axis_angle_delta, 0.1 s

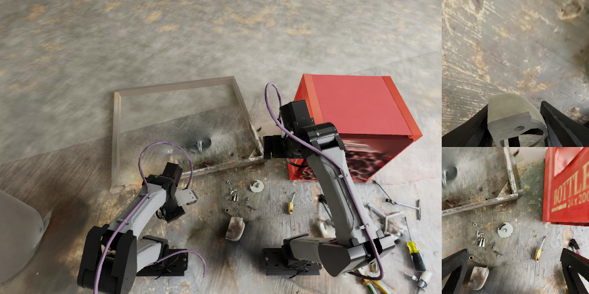R 277 -177 309, 47 -1 -88, 0 -100 1, 90. L 158 192 64, 2 -1 -100, -85 -53 -1, 43. Camera -135 32 929, 56 -2 -83, -1 -100 2

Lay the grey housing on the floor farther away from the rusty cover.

left position: -1.5 7.6 -0.6; rotation: 0.01 0.07 1.00 22.0; gripper: 2.2
